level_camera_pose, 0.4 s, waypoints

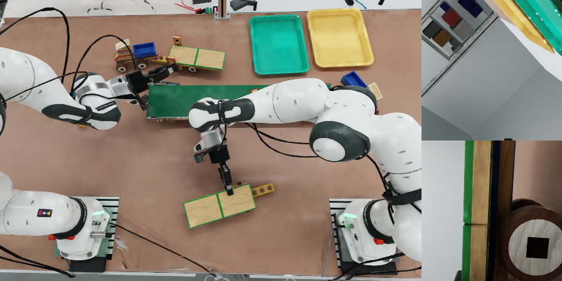R 32 941 110, 26 25 -93, -13 97 22, 17. L -163 774 537, 91 0 41, -29 71 64, 43. Camera 1024, -4 95 31, 100 4 0
R508735278526525407487597522017 L459693384591500541471571564043

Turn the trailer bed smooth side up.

R508736277527524407489597522000
